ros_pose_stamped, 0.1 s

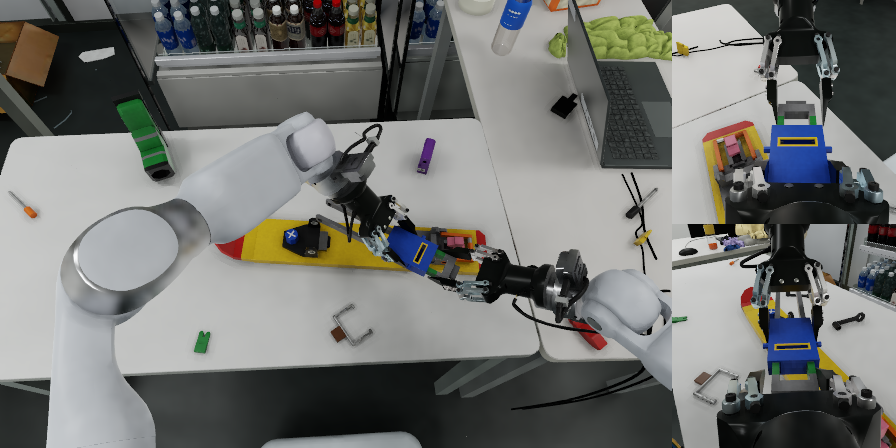R 479 -159 136, 42 76 -49, 87 -49 -2, 56. L 512 -109 130, -36 -62 -70, -87 50 0, 60. Camera 168 37 896, 47 -1 -88, -3 -100 0
right_pose: {position: {x: 0.4786, y: -0.1587, z: 0.1363}, orientation: {x: -0.748, y: -0.433, z: -0.429, w: 0.262}}
right_gripper: {position: 0.0564}
left_pose: {position: {x: 0.5117, y: -0.1093, z: 0.1298}, orientation: {x: 0.463, y: -0.797, z: 0.195, w: 0.336}}
left_gripper: {position: 0.0600}

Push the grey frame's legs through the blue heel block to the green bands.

right_pose: {position: {x: 0.4703, y: -0.1776, z: 0.1452}, orientation: {x: -0.751, y: -0.432, z: -0.428, w: 0.259}}
right_gripper: {position: 0.0547}
left_pose: {position: {x: 0.5137, y: -0.1074, z: 0.1293}, orientation: {x: 0.464, y: -0.797, z: 0.195, w: 0.335}}
left_gripper: {position: 0.0456}
